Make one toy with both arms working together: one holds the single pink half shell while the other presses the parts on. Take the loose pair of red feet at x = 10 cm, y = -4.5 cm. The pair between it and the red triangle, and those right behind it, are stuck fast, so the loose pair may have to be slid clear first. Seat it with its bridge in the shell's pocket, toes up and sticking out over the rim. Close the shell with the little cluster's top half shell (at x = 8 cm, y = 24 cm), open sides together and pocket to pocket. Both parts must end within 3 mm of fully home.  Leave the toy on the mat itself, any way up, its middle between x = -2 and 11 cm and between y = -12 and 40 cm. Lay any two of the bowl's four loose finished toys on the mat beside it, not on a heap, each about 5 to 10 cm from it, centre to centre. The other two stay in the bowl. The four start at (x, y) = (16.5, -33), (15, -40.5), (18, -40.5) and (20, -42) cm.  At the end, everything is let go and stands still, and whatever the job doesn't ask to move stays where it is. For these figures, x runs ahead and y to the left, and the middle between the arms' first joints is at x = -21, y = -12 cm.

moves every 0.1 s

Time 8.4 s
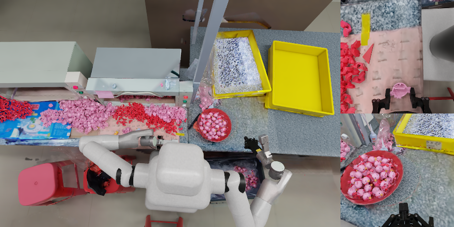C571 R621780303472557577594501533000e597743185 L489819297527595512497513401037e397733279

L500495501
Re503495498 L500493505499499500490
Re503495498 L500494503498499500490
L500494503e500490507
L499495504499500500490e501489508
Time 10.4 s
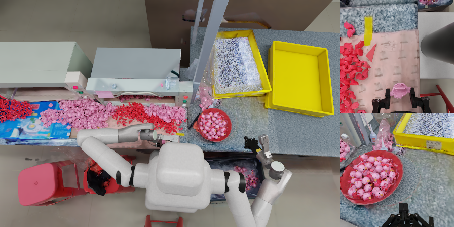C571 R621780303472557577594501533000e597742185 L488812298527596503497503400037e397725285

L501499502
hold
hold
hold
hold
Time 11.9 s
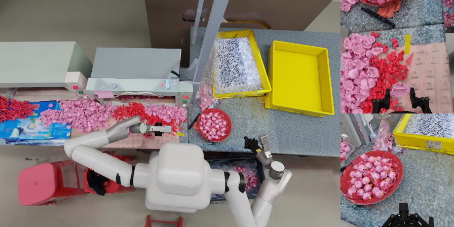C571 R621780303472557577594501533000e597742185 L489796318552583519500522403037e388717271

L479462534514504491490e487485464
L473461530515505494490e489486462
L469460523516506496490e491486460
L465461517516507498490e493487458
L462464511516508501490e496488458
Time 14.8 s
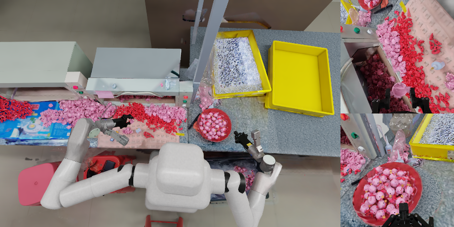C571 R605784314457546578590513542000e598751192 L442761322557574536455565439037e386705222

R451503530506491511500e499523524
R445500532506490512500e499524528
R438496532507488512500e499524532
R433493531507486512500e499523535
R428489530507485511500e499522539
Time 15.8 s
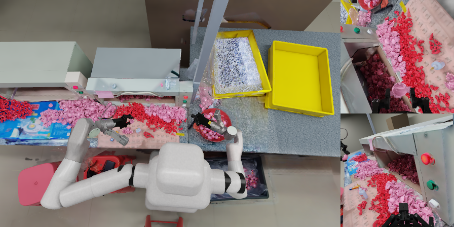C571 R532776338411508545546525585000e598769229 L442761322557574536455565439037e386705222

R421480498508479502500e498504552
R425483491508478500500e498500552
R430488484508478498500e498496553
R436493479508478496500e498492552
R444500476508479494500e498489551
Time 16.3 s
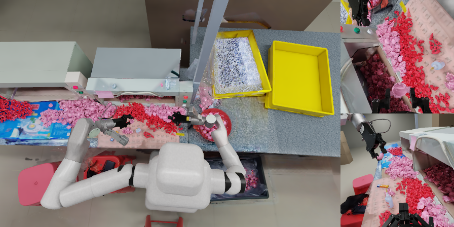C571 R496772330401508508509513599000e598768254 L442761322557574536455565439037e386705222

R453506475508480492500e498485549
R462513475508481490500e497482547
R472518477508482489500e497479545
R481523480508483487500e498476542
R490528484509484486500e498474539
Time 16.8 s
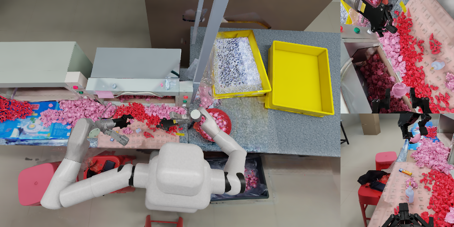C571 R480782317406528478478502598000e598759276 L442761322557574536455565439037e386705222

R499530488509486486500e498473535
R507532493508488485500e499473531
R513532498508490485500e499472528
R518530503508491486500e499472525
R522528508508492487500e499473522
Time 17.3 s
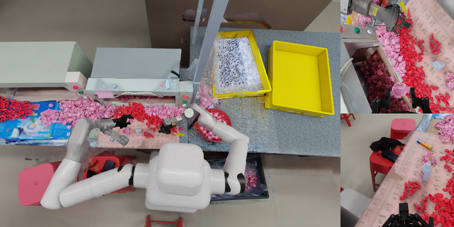C571 R485799313423554466459499591000e598746290 L442761322557574536455565439037e386705222

R524525511507494487500e499475519
R524521512506495488500e498477516
R523518513506496490500e498480513
R521514513505496491500e499483511
R518510511504497493500e499486508
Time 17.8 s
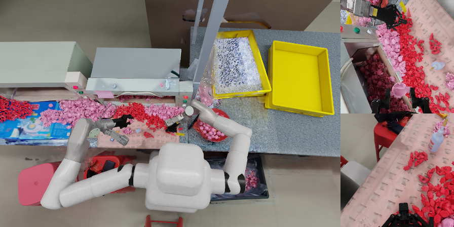C571 R496810317437570466452500588000e598736297 L442761322557574536455565439037e386705222

R513507509503498495500e499489506
R508504506502499497500e500493503
R503501503e500497502
hold
hold
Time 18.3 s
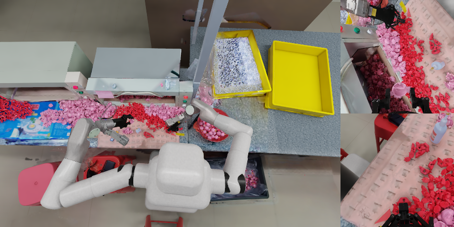C571 R499811319440573466451500587000e598734298 L442761322557574536455565439037e386705222

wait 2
R498505500
R497511499
R496515497500501499500
R497511497
R498511497
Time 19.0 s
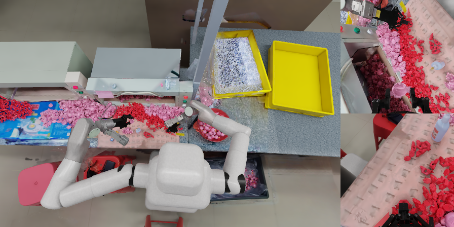C571 R498816318440573467451499587000e596735298 L442761322557574536455565439037e386705222

R498513498
R498509498
R499504499
R495502497
R491502494
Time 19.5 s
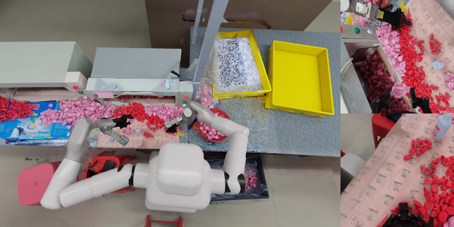C571 R496818318440573467452499588000e594737298 L442761322557574536455565439037e386705222

R492501493
R493501493
R492502492
R491502491
R491502490
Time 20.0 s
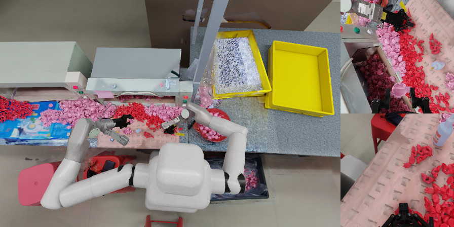C571 R492818316440573468452499588000e593737298 L442761322557574536455565439037e386705222

R492503491
R493503491
R494503492
R496503492
R498504493
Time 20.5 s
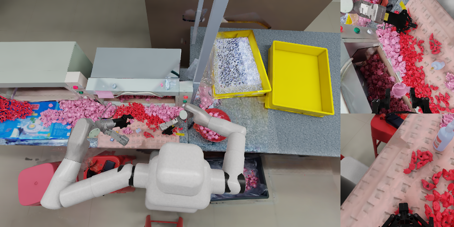C571 R489818314440573468452499588000e592738299 L442761322557574536455565439037e386705222

R499504494
R501498496500499498540
R502493497501499496540
R503492497501499496539
R503496500504500492520
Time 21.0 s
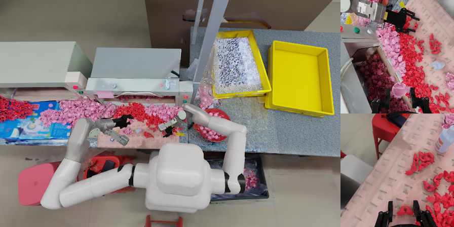C571 R490816313444577469452500588041e591736300 L442761322557574536455565439037e386705222

R503500503508500487506
R500498502510499486500
R499497502509499486500
R499498502509499487500
R500498502509498486500
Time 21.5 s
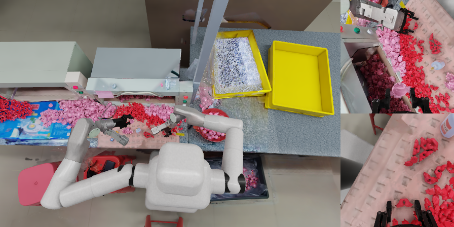C571 R492816315467592482452500588044e585729305 L442761322557574536455565439037e386705222

R500499502509498486500
R499498502509499486500
R499498500506499492500
R498498499502499498500
hold
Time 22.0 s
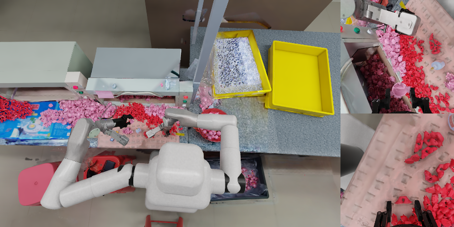C571 R492816315481598490451499587044e577725308 L442761322557574536455565439037e386705222

hold
hold
R502504502500499500500
R503508503500497500500
R503509503500497499500
R502506501
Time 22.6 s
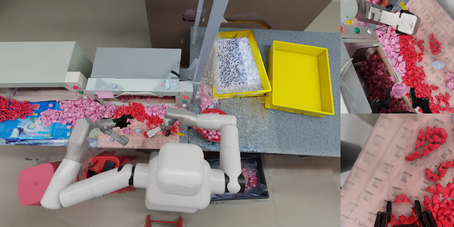C571 R493818317482598490449499586044e576725308 L442761322557574536455565439037e386705222

R500506499
R499507499
R499505499
R500502499
hold
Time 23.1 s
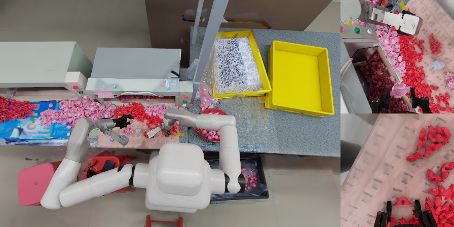C571 R492820316482598490449500586044e576726307 L442761322557574536455565439037e386705222

hold
hold
R500501500500499500475
R500501500500500500474
R501501500500500500483
R501500500500500500488
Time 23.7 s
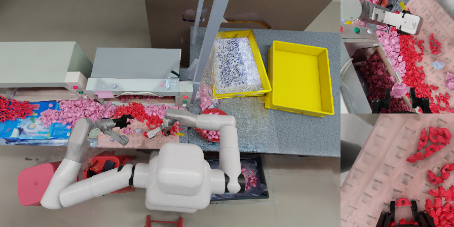C571 R492820316482598490448499585031e576726307 L442761322557574536455565439037e386705222

R501500501500500500488
R500500501500500500488
R500494501
R500488501
R500484501
R499483501e505497501
R498487500e503499500
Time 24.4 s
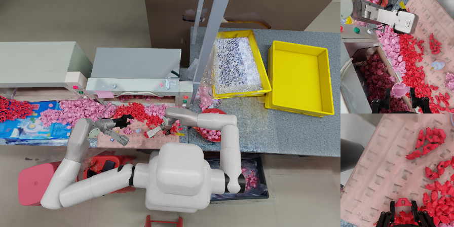C571 R493815317483598490448500586031e577724308 L442761322557574536455565439037e386705222

R497494499
R498498499
R498498499
R498498499
R498498499
R498498499
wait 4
R498500497499500501490e500501500
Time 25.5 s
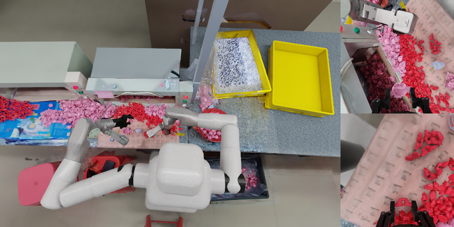C571 R492814316482598489448500586031e577725308 L442761322557574536455565439037e386705222

R494500491497501502490e500504499
R488500482493502504490e500509497
R482500471489503506490e499513496
R475499463486505509490e499517494
R471495458483506510490e499520492
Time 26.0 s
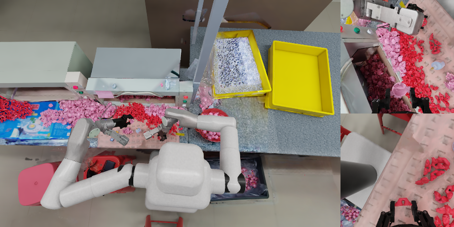C571 R483812303470592474453510588031e577730306 L442761322557574536455565439037e386705222

R467490452481507511490e499523490
R463484449478508513490e499526488
R462477448475509513490e499528486
R460470451473511514490e498530483
R459464455471512514490e498531481
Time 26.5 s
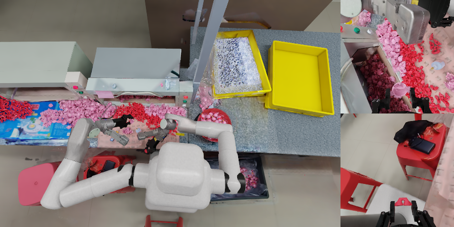C571 R462799279443562447463538585031e576743299 L442761322557574536455565439037e386705222

R461458461470513513490e498532478
R462453470469514513490e498532476
R466449478467515513490e498531473
R470448489465516511490e498530471
R474450499465516510490e498529469
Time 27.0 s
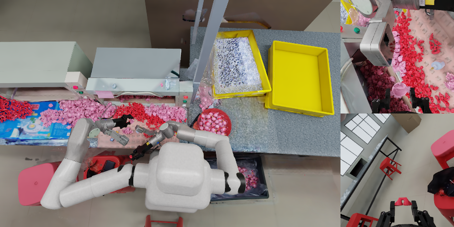C571 R444771269418511444469574559031e575758287 L442761322557574536455565439037e386705222

R479453509465516509490e497527468
R484458517464515508490e497525466
R489465525464514507490e497523466
R493473531465514506490e497520465
R498482535466513505490e498518465
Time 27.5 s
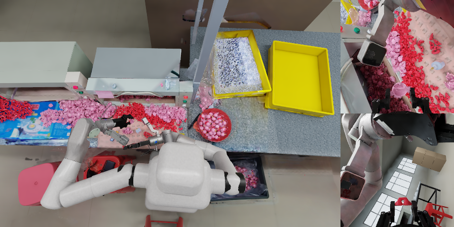C571 R439751282408469475465593511031e573769271 L442761322557574536455565439037e386705222

R502489535467512505490e498516465
R505496534468511504490e498513467
R507502532470509504490e498511468
R508507529473507504490e497509471
R509511527475507503490e498507473
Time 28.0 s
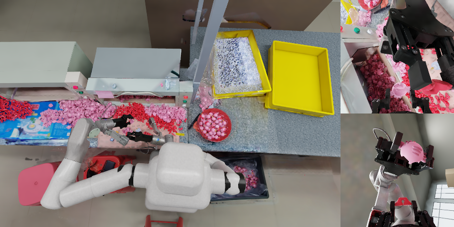C571 R443749300411455511454583469031e571775256 L442761322557574536455565439037e386705222

R509514523478506502490e499505476
R508513517482504502490e499504480
R506511513486503502490e499503484
R505510509490503501490e499502488
R503508505494502500490e500501492
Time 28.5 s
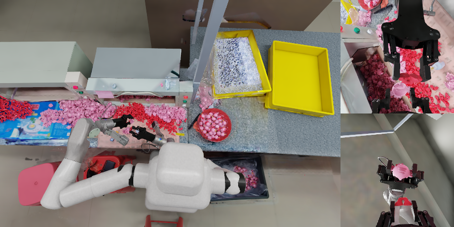C571 R447754308415456528448570452031e571776248 L442761322557574536455565439037e386705222

R501505502497500499490e500500496
R500503500
hold
R499502499
R499502499
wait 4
R498504508499499500490e497499506
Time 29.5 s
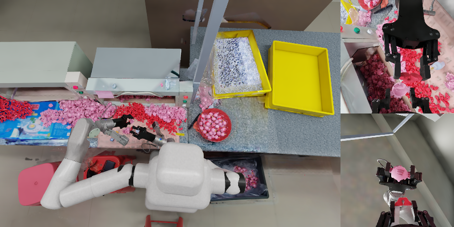C571 R447755308414457529448570450031e570776248 L442761322557574536455565439037e386705222

R495508524498497499490e491497520
R495506530498497499490e490496524
R498500518e494497515
R499498505
R501499503
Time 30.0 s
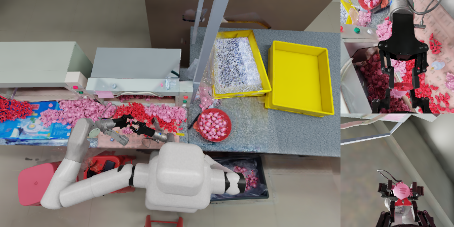C571 R445757315413459527451569447031e568775253 L442761322557574536455565439037e386705222

R501500502
R501500502
R500500502
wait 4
R501501501
R502502502501499500490
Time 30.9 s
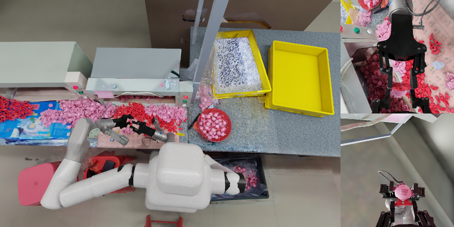C571 R446757316413458527451569447031e568775254 L442761322557574536455565439037e386705222

R501502502
R501502503
R502502502501500501490e495501495
Re494501494
R501502501
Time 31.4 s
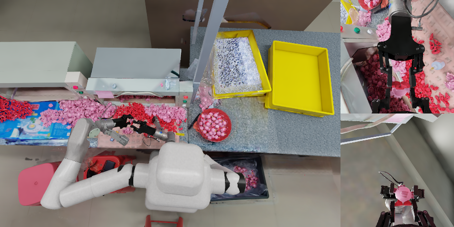C571 R446758317413458526451569448031e567775253 L442761322557574536455565439037e386705222

R501502501
R501502501
hold
hold
hold
hold
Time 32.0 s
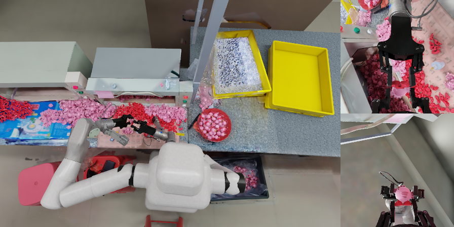C571 R447758318413457526450569448031e567775254 L442761322557574536455565439037e386705222

L500500500500500500521
L500500500500500500521
L500500500500500500517
R500498499
R500498499
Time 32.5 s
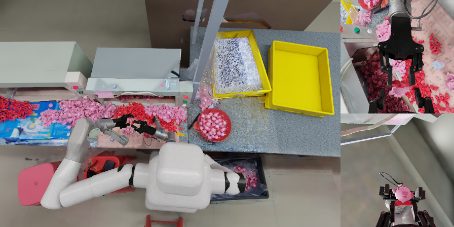C571 R447759318413458526451569448031e567775254 L442761322557574536455565439057e386705222

hold
hold
L497495497
L494491495
L492488495
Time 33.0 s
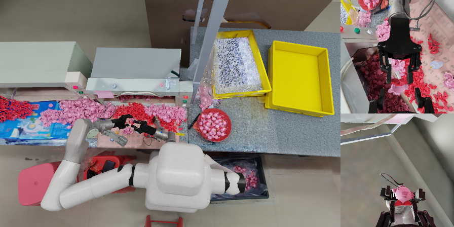C571 R447759318413457526450569448031e567775254 L441759320557574536454565439057e386705220

L494491497
L493491498501500500488
L492490496500500500488
L493492497500499500491
L497496499
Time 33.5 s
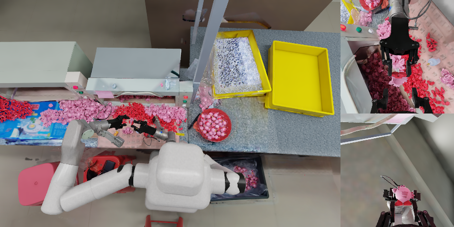C571 R447759318413457526450569448031e567775254 L437755319556574536455565439045e387705217

hold
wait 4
L499500501e500500500
L496502502501500502500e500498500
L492504504501499504500e500496501
L489507505501499506500e500494502
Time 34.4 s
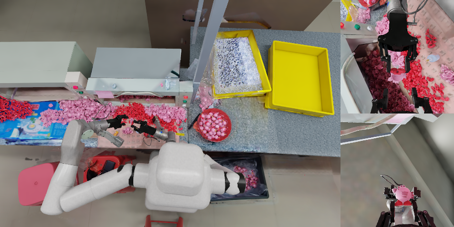C571 R447759318413457526450569448031e567775254 L435756320553576538452564440045e387704217

L484509508502498508500e500492502
L481510510503498509500e500490503
L478511510503499510500e499488505
L475511511503499512500e499486506
L473511513504500513500e499485508
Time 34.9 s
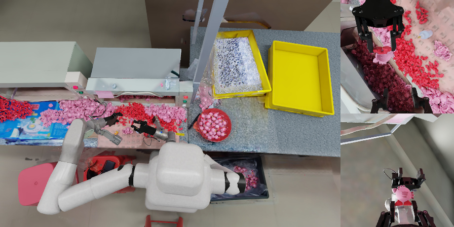C571 R447759318413457526450569448031e567775254 L423760326537581545442558444045e387698219

L473511514504501514500e499485509
L473510514504502515500e499484510
L475508515505504516500e499484511
L476508516505506517500e499484513
L479507516505509517500e499484515
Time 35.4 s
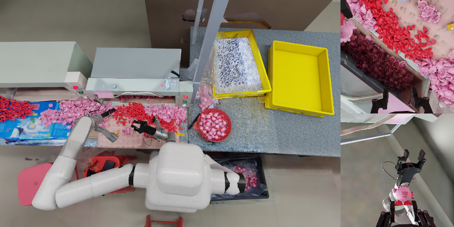C571 R447759318413457526450569448031e567775254 L410763336516583554422544455045e387690224

L482507517505511516500e500484516
L486507517505513516500e500485517
L491508516505515516500e500487518
L497509515504517515500e500488520
L503512514502519515500e500489522
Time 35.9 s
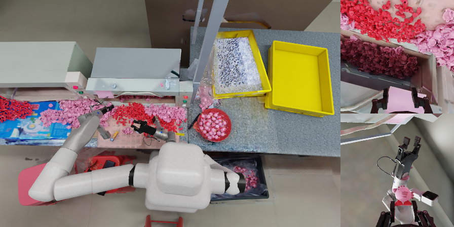C571 R447759318413457526450569448031e567775254 L405765345508580560403521485045e388683233

L507514512501520514500e499491523
L513517509501522512500e500493522
L516520505500524511500e500495522
L518524500498524511500e500497523
L520526497496524510500e500498524
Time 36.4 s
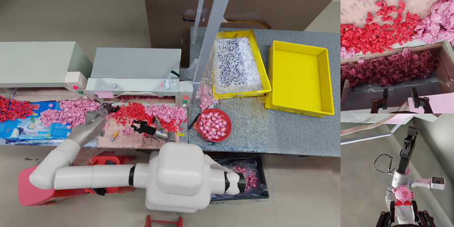C571 R447759318413457526450569448031e567775254 L412773349515581557404498528045e388680244

L522529492495525508500e500500523
L521531488494525508500e500502522
L519532483493524507500e500504521
L518532480493523506500e500505519
L515532477492523506500e500506518
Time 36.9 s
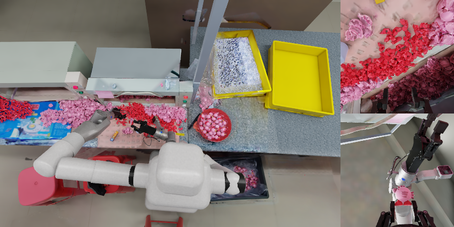C571 R447759318413457526450569448031e567775254 L422788341524589539428490568045e389681254

L513531474491522505500e500506518
L510529474491520505500e500507516
L507528473492518505500e500508514
L505526473492517504500e500508512
L503523473492516504500e500508511
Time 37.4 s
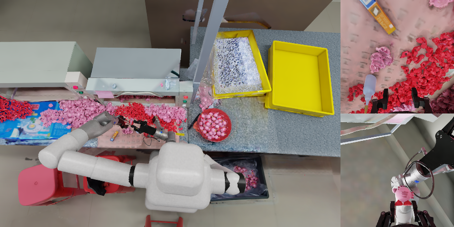C571 R447759318413457526450569448031e567775254 L425801328524596517457495590045e389684262

L501520477493513503500e500507510
L501517479493511502500e500507509
L499514481494510503500e500506507
L499511485495508502500e500505505
L500508489496505501500e500504503
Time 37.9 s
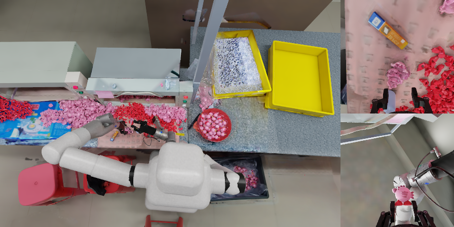C571 R447759318413457526450569448031e567775254 L424808319521598503475502597045e389687265

L500505493498503500500e500503502
L500503496e500501500
L499502498
L500502498
L500502498
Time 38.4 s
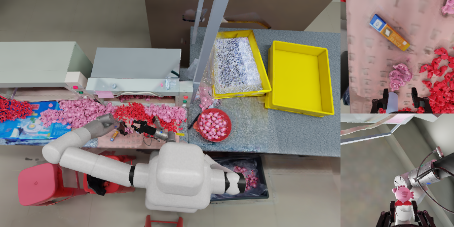C571 R447759318413457526450569448031e567775254 L424808318521598502476503597045e389687266

L500501498
hold
hold
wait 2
R498499496502498499490e501499503
R491495483509494496490e504498510
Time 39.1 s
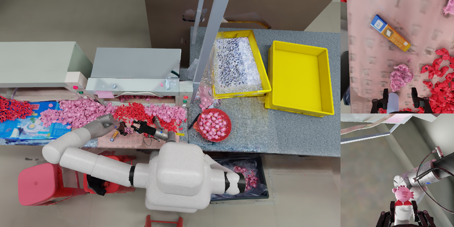C571 R446759316412459523453572449031e568775255 L424809318521598502476503597045e389687266

R483491466518489491490e507495522
R479493451527485487490e511490532
R482503441535481484490e513485541
R490519437541479480490e515479548
R503537440546479478490e518472552
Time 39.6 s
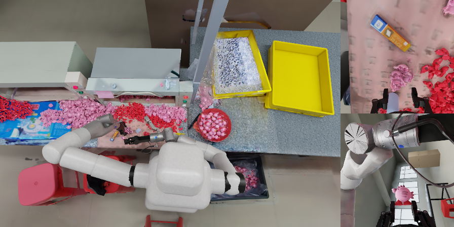C571 R437764287403489477491599490031e574767272 L424809318521598502476503597045e389687266

R517553452549479477490e520465553
R532566471550480476490e520459551
R546570493551482476490e520453548
R557568515550484477490e521449543
R562558533548485480490e520447536
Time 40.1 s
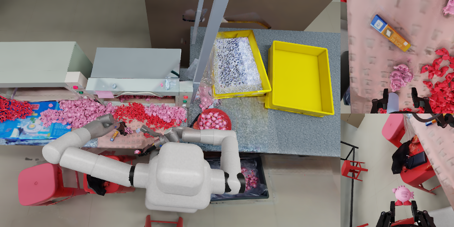C571 R457799279425559470522565573031e585747294 L424809318521598502476503597045e389687266

R563546546544487482490e518447530
R560532551539489484490e516449523
R554519551533491486490e514454517
R545509544527493490490e512461511
R533503534520494493490e509470507
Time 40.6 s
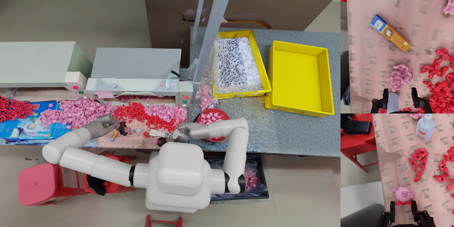C571 R485812300447585504517506598030e592726304 L424809318521598502476503597045e389687266

R520500521511496495490e505482504
R508499510504499498490e502492501
R502499503
hold
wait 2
R500506501 L502506500500500501500
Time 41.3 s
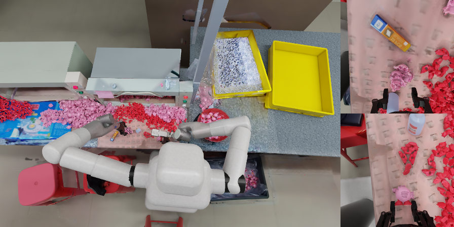C571 R488812304450586508515499599030e593722304 L424809318521598502477503597045e389687266

R500512500 L503512500501501501500
R501515499 L504515499
R500512499 L503512498499501501500
R500510499500500499490 L502510499
R500510499 L501510500
